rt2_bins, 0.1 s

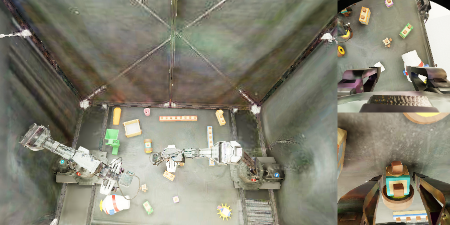R 46 -48 21, 2 -28 -96, 100 2 1, 43. L -102 234 228, -13 -28 -95, -97 25 6, 51. Camera -219 11 1244, 44 0 -90, 3 -100 2

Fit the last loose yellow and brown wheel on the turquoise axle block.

0 127 129 134 128 128 128 38 128 128 128 128 128 128 2
